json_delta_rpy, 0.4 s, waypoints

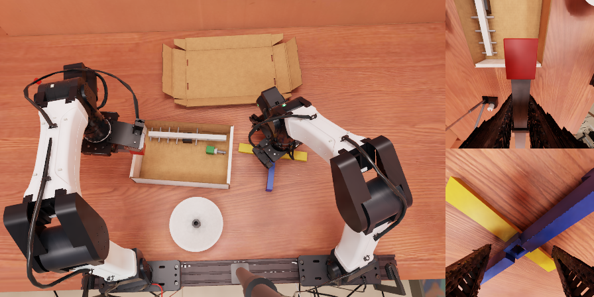R 318 -124 26, 0 -2 -100, 57 -82 2, 90. L 307 300 153, -2 -1 -100, -99 11 2, 20. Camera 38 30 885, 33 0 -95, -3 -100 -1

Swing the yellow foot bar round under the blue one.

{"right": {"position": {"x": -2.7, "y": -0.9, "z": -7.9}, "rotation": {"roll": 1.1, "pitch": 0.9, "yaw": -0.5}, "grip": 1.00}, "left": {"rotation": {"roll": 0.1, "pitch": 0.0, "yaw": 0.0}, "grip": 0.08}}
